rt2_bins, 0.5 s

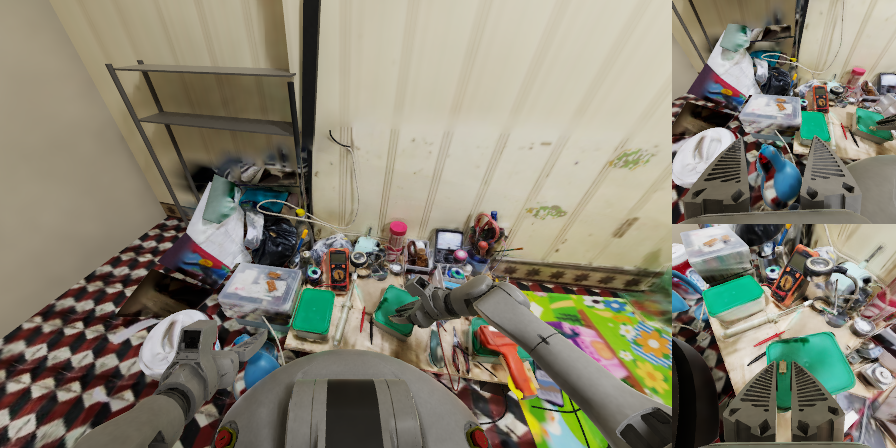R 498 -176 96, 36 41 -84, 74 -67 0, 25. L 342 267 272, 77 -1 -63, -2 -100 -1, 119. Base. Camera 43 26 856, 78 0 -63, 0 -100 0

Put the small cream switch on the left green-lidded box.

0 127 127 122 128 129 127 204 128 128 128 128 128 128 3 128 128 128
